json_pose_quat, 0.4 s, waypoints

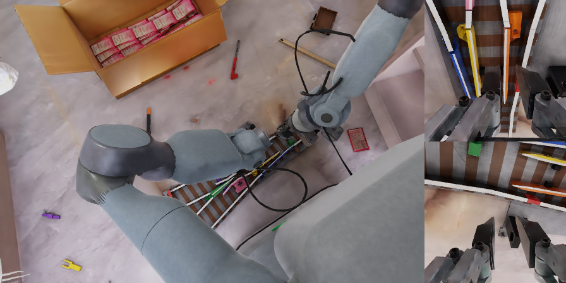R 274 -142 96, 20 17 -96, -33 94 9, 24. L 252 -30 69, 1 -24 -97, 100 5 0, 16. Camera 151 199 1089, 21 -14 -97, -55 -84 0
{"right": {"position": [0.274, -0.142, 0.096], "rotation": [0.115, -0.161, 0.978, 0.066], "gripper": 0.024}, "left": {"position": [0.252, -0.030, 0.069], "rotation": [0.086, 0.685, 0.719, -0.082], "gripper": 0.016}}

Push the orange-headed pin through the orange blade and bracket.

{"right": {"position": [0.403, -0.035, 0.090], "rotation": [0.258, -0.314, 0.903, 0.141]}, "left": {"gripper": 0.017}}
